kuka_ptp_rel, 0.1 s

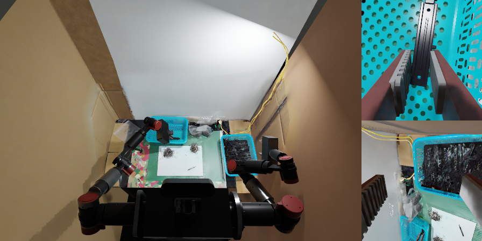R joints 154 -111 -56 -140 -61 139 15, 346 -396 324, 54 -3 -84, -84 2 -54, 62. L joints -132 -98 131 -48 -40 70 55, 544 108 35, 7 -42 -91, -100 -8 -4, 15. Camera -96 9 1381, 50 2 -87, 1 -100 -2

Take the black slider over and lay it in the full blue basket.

R: PTP_REL {A1 -0.72, A2 -3.15, A3 -0.16, A4 5.51, A5 1.72, A6 -3.94, A7 8.41}
R: GRIP(38.2)
L: PTP_REL {A1 -0.36, A2 0.51, A3 0.05, A4 -3.11, A5 -0.03, A6 2.59, A7 -1.83}
L: GRIP(6.6)
